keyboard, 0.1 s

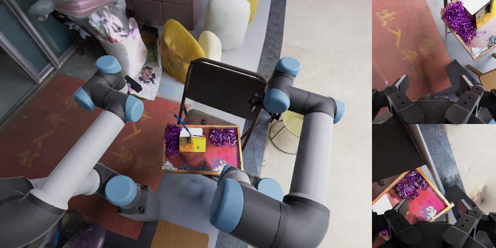R 331 750 496, -2 100 -2, 74 0 -67, 85. L -282 742 510, -2 100 -1, 73 0 -68, 85. Camera 1062, -2 86 52, 100 2 0

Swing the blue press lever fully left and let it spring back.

L> d5 f2 w2 x10
